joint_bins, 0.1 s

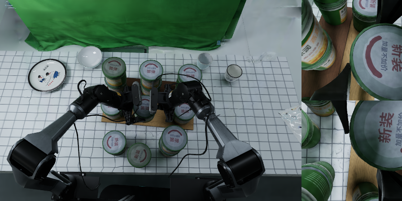R joints 27 97 -78 15 58 -73, 302 -70 156, 6 36 -93, 99 5 9, 0. L joints -28 96 -70 -40 49 75, 295 9 155, 9 -63 -77, -99 -13 0, 95. Camera 12 -29 938, 38 0 -93, 4 -100 2

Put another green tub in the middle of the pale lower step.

125 133 130 129 124 118 0 127 135 129 123 121 135 141
